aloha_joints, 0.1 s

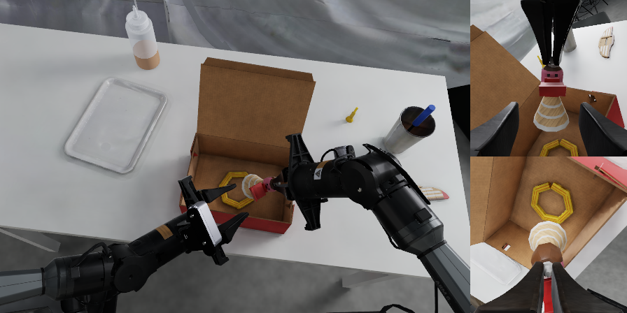R joints 25 81 -67 15 58 95, 242 -68 229, 21 42 -88, -86 -34 -37, 6. L joints -70 64 -28 -56 -24 73, 193 13 222, 67 -69 -27, -73 -52 -45, 51. Camera -2 14 851, 42 2 -91, 14 -99 5
[-1.215, 1.119, -0.485, -0.984, -0.425, 1.274, 0.51, 0.442, 1.413, -1.168, 0.269, 1.019, 1.663, 0.06]

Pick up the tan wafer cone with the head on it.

[-1.194, 1.186, -0.521, -0.872, -0.424, 1.157, 0.43, 0.442, 1.413, -1.167, 0.269, 1.018, 1.663, 0.00]
